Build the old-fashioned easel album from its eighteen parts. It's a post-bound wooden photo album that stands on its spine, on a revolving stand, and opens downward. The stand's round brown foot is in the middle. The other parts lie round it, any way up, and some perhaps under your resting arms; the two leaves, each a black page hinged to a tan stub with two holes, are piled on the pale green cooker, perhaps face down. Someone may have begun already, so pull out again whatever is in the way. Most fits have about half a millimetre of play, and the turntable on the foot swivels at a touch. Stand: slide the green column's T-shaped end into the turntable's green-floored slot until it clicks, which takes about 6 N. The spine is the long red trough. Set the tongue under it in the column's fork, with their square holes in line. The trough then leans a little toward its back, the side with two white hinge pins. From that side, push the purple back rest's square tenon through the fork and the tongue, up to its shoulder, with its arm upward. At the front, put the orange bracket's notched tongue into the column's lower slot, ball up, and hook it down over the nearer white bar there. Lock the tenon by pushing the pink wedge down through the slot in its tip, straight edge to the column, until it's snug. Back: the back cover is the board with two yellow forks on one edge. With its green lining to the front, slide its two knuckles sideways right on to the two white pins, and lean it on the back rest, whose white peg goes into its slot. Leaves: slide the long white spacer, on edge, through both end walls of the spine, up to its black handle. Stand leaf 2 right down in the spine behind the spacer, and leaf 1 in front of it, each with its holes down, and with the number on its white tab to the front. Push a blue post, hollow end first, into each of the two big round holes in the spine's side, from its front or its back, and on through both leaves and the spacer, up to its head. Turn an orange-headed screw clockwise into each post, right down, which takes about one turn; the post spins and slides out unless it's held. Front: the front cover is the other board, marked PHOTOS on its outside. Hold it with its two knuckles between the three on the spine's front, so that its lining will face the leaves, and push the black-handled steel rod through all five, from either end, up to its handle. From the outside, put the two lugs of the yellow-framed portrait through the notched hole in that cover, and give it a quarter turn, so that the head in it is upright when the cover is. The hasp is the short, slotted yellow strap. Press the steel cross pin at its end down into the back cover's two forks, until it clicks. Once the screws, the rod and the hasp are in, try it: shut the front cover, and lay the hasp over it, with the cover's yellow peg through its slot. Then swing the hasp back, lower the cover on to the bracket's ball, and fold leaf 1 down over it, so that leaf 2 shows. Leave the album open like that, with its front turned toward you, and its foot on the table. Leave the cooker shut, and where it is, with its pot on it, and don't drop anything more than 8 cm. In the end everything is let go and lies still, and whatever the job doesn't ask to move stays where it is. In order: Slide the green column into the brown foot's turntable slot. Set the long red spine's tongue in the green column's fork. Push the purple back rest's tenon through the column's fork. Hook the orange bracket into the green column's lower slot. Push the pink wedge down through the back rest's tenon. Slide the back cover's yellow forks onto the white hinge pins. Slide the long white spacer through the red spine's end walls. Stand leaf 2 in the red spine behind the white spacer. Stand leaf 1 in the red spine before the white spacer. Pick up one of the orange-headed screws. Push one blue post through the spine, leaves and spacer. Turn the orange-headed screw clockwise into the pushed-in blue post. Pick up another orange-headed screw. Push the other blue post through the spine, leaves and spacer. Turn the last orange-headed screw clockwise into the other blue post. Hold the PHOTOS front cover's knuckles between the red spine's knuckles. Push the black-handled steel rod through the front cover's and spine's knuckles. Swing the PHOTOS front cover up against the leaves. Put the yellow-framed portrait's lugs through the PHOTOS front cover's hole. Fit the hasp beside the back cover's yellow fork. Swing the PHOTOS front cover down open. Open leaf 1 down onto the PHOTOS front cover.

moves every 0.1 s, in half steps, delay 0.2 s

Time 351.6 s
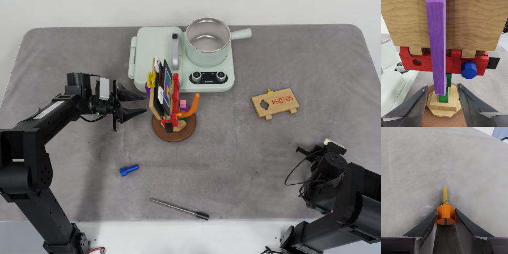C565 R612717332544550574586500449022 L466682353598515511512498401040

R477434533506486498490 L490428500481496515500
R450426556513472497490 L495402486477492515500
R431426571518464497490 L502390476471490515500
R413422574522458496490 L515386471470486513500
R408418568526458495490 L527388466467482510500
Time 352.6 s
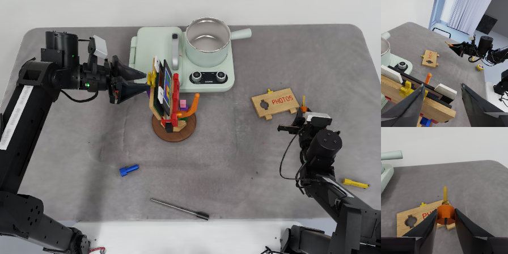C565 R581685354501524597600504498022 L478636344592533520533461414043

R382414517535454496490 L547476476460472508500
R381420506535454496490 L531494481469478509500
R380420499535454496490 L519502485477482510500
R379420490535456496490 L506502498488488507500
R379422484533456497490 L500498503498494504500
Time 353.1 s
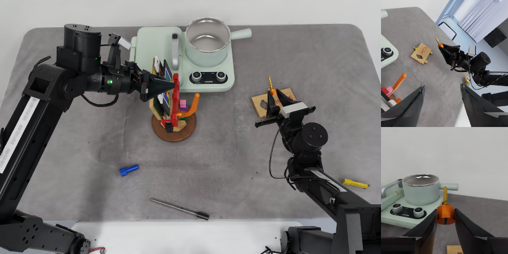C565 R552668357464501593593497536022 L489631337586544524548440436043

R382426477533458497490 L498498507
R382430472533458497490 L498496507
R385430465532460498490 L498494507
R387430461532462498490 L498494507
R396436459530466500490 L498494507
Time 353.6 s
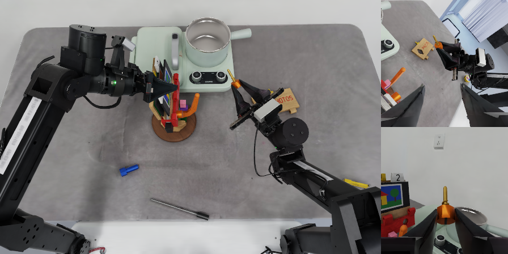C565 R523653351434481573575483564022 L489631337585546524550439439043

R403442459526470500490 L498494507
R420450465521476501490 L498494507
R433456468518480501490 L499496506
R452468477514486502490 L501496504
R463474481510490503490 L500496503
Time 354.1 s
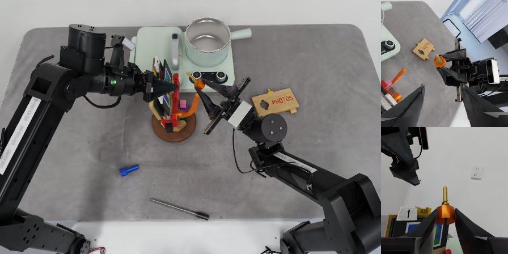C565 R501641342419469550558470576022 L489631337585546525551440439043

R481484492506494501490
R493490500
R500494503
R500496503
R500496503
